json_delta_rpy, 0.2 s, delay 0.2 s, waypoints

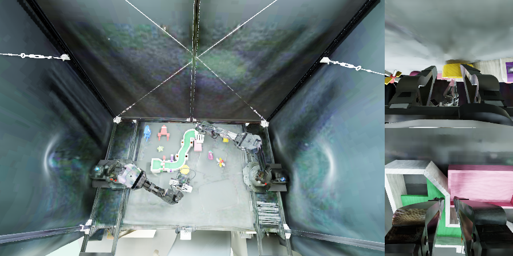R 271 -41 44, 2 11 -99, -100 -2 -2, 10. L -12 35 28, 77 -27 -57, 33 94 -1, 38. Camera -234 9 1226, 45 -1 -90, 2 -100 2

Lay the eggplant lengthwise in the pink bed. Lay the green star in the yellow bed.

{"right": {"position": {"x": 0.9, "y": 0.1, "z": 6.4}, "rotation": {"roll": 0.2, "pitch": 0.1, "yaw": 0.0}, "grip": 0.43}, "left": {"position": {"x": -12.8, "y": 15.6, "z": 41.5}, "rotation": {"roll": 3.4, "pitch": 1.3, "yaw": 2.8}, "grip": 0.99}}
